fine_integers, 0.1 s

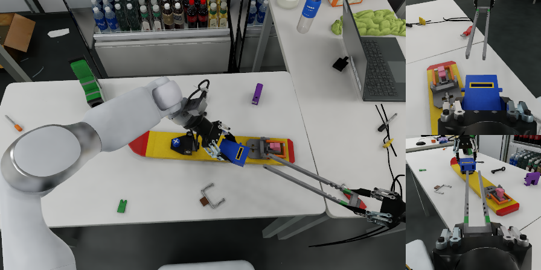R 356 -381 132, 43 75 -50, 86 -50 0, 48. L 512 -66 122, -29 -66 -70, -92 40 0, 60. Camera 168 37 896, 47 -1 -88, -3 -100 0
35588,-38095,13226,-20449,-11750,-11775,4794,51182,-6613,12155,13208,-20201,5595,6004

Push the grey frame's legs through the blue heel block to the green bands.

35586,-38072,13208,-20456,-11747,-11790,3366,51473,-8378,12727,12749,-20482,5472,4556
